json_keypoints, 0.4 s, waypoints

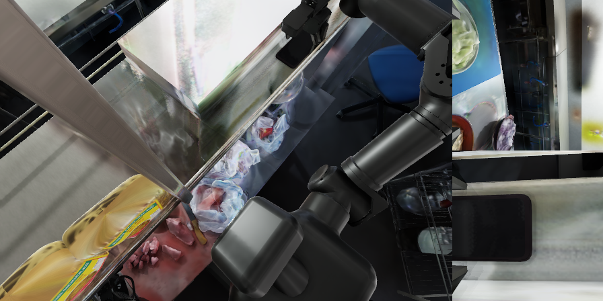R 329 -550 515, 0 0 -100, 100 -2 0, 81. L 462 334 217, 93 -25 -28, -26 -97 -1, 107. Camera 149 18 1108, 21 -24 -95, -76 -65 0
{"right": {"points": [329.7, -550.9, 635.2, 279.0, -549.2, 515.3, 379.9, -551.7, 515.1]}, "left": {"points": [351.0, 363.5, 251.2, 445.7, 272.7, 216.6, 478.6, 395.0, 217.5]}}

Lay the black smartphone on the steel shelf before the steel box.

{"right": {"points": [329.9, -550.2, 682.2, 279.7, -548.5, 562.2, 379.9, -550.7, 562.1]}}
